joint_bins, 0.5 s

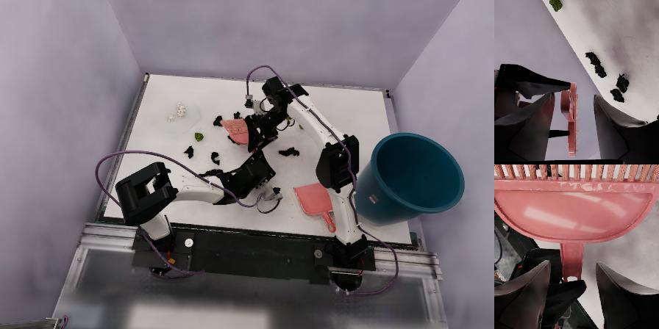R joints 33 132 126 -73 -37 -2, 329 23 138, -19 59 -78, 55 -59 -59, 47. L joints -61 93 42 16 -29 92, 303 12 118, 78 -38 -50, -27 52 -81, 42. Camera -161 19 947, 46 3 -89, 8 -100 1

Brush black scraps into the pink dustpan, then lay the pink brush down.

128 128 128 128 128 128 9 129 128 128 129 129 129 74
